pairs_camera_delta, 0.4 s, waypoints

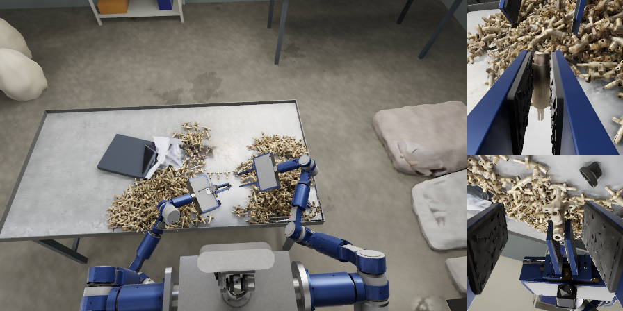R 36 112 1284, -83 30 47, 18 94 -28, 49. L -30 140 1279, 80 -20 56, 41 87 -28, 10. Camera 1286, 0 -54 -84

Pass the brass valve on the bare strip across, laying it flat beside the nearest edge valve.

R: position x=-10 y=+1 z=+5 rotation rx=+0.1 ry=-0.2 rz=-0.3 grip=+1 | L: position x=+1 y=-11 z=+0 rotation rx=+3.8 ry=+2.4 rz=-0.9 grip=-10
